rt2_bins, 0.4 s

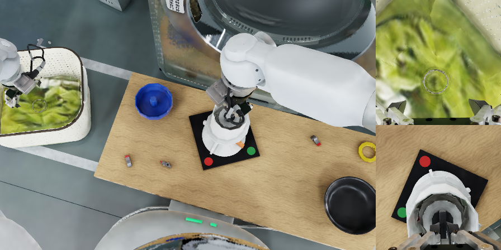R 472 5 325, 0 0 -100, 57 82 0, 8. L 435 636 145, 6 16 -98, -93 36 0, 84. Camera 105 22 1264, 31 8 -95, 26 -97 0

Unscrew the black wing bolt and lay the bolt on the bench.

0 128 128 128 128 128 167 255 128 128 165 128 128 128 29
